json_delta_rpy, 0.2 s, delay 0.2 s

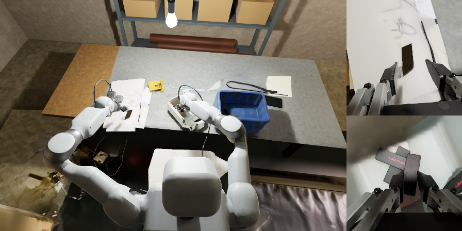R 742 8 25, 40 9 -91, 21 -98 0, 23. L 648 400 140, 49 -9 -87, -17 -98 0, 45. Camera -115 38 1240, 55 2 -84, 3 -100 -1

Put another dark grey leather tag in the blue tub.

{"right": {"position": {"x": -11.5, "y": -9.6, "z": 42.3}, "grip": 0.00}, "left": {"position": {"x": 0.3, "y": 0.0, "z": 0.3}, "rotation": {"roll": 0.0, "pitch": -0.1, "yaw": -0.1}, "grip": 0.45}}
